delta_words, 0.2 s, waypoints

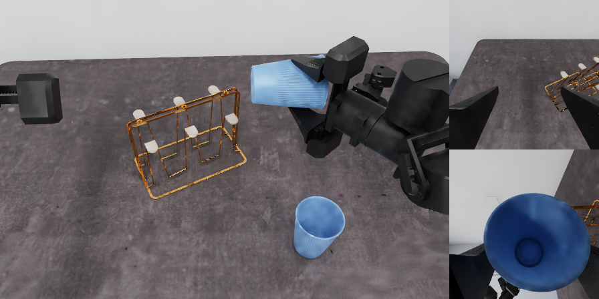R 111 336 430, -65 6 75, 3 100 -5, 72. L -305 327 380, -3 63 78, 100 0 4, 86. Camera 623, 0 76 66, 100 0 0

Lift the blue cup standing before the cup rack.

R left 14 up 18 near 6 tipnear 2 ccw 3 tipleft 6 close 19 L right 0
